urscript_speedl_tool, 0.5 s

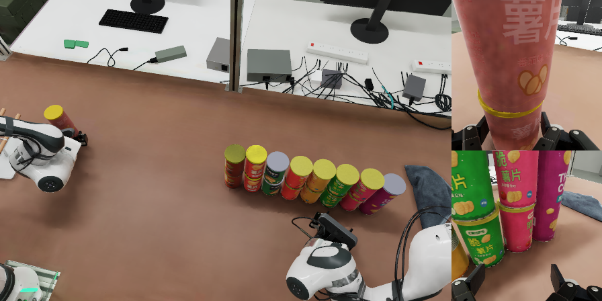R 389 1022 312, 60 47 65, 74 0 -67, 88. L -633 1047 679, -24 47 85, 96 0 27, 69. Camera 1083, 0 86 50, 100 0 0

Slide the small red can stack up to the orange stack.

speedl(in_tool([0.000, 0.000, 0.000, 0.00, 0.00, 0.00]), a=5) # right
rq_move(1) # right
speedl(in_tool([-0.023, 0.067, -0.041, -0.13, 0.00, 0.08]), a=5) # left
rq_move(184) # left
